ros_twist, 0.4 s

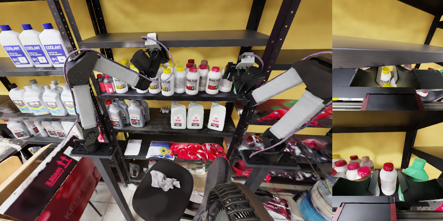R 375 -289 156, 94 1 34, 1 -100 -2, 63. L 374 80 260, 85 -21 49, -30 -95 11, 33. Camera -416 -8 443, 80 9 -59, 9 -100 -3

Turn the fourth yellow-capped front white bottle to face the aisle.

right_twist: {linear: {x: 0.015, y: 0.002, z: 0.014}, angular: {x: 0.00, y: -0.02, z: 0.02}}
right_gripper: {position: 0.064}
left_twist: {linear: {x: -0.008, y: -0.013, z: -0.032}, angular: {x: 0.06, y: 0.08, z: -0.03}}
left_gripper: {position: 0.034}
